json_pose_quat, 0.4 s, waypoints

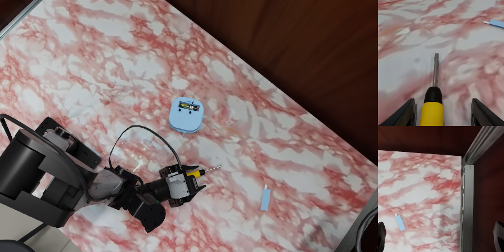R 274 -351 316, 51 0 -86, 2 -100 2, 98. L 155 -25 12, 76 -51 -41, -55 -84 2, 52. Camera 150 0 757, 14 10 -99, 61 -79 0
{"right": {"position": [0.274, -0.351, 0.316], "rotation": [0.004, 0.964, 0.014, 0.266], "gripper": 0.098}, "left": {"position": [0.155, -0.025, 0.012], "rotation": [0.163, 0.806, -0.235, 0.519], "gripper": 0.052}}

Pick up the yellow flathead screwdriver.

{"left": {"position": [0.159, -0.021, 0.001], "rotation": [0.146, 0.810, -0.250, 0.510], "gripper": 0.009}}
